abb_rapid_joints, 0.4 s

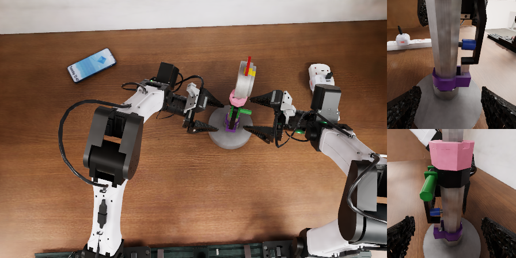R joints -8 97 47 1 -75 -48, 354 -134 154, 31 93 -20, 95 -32 -1, 78. L joints -19 136 92 -33 78 77, 376 -48 88, -27 -94 -20, -96 27 0, 76. Camera 33 24 906, 35 0 -94, -4 -100 -1
T_ROB_R: MoveAbsJ [-8.4,97.4,46.7,1.0,-74.6,-48.0], vmax, fine, tool0;
T_ROB_R: g_MoveTo 78.0;
T_ROB_L: MoveAbsJ [-18.8,136.2,92.1,-33.1,78.1,76.9], vmax, fine, tool0;
T_ROB_L: g_MoveTo 75.9;

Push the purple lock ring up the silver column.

T_ROB_R: MoveAbsJ [-8.3,98.3,47.4,-1.1,-77.1,-50.8], vmax, fine, tool0;
T_ROB_R: g_MoveTo 78.3;
T_ROB_L: g_MoveTo 76.5;
